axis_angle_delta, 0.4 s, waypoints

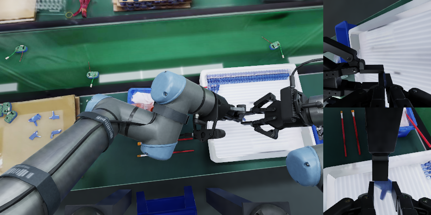R 349 -213 151, 8 64 -77, 99 -12 0, 26. L 348 -186 160, -10 -76 -64, 8 63 -77, 4. Camera 213 61 756, 28 -1 -96, -1 -100 1

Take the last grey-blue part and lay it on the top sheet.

right position: 0.1 0.0 0.1; gripper: 4.1
left position: 0.0 0.0 -0.1; rotation: 0.21 0.97 0.07 0.2; gripper: 0.0
